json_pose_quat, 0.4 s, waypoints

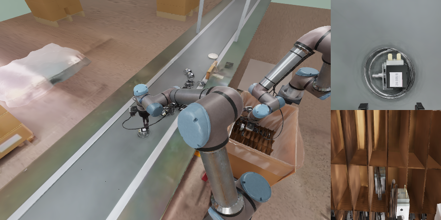R 153 -51 -30, 10 -36 -93, 98 20 3, 5. L 661 486 97, -1 0 -100, 74 -67 0, 53. Camera 143 874 958, 44 -49 -75, -76 -65 -2
{"right": {"position": [0.153, -0.051, -0.030], "rotation": [0.154, 0.623, 0.759, -0.109], "gripper": 0.005}, "left": {"position": [0.661, 0.486, 0.097], "rotation": [0.001, -0.913, -0.408, 0.003], "gripper": 0.053}}

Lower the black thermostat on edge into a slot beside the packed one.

{"right": {"position": [0.153, -0.055, -0.034], "rotation": [0.155, 0.623, 0.759, -0.112], "gripper": 0.000}, "left": {"rotation": [0.001, -0.913, -0.408, 0.002], "gripper": 0.052}}
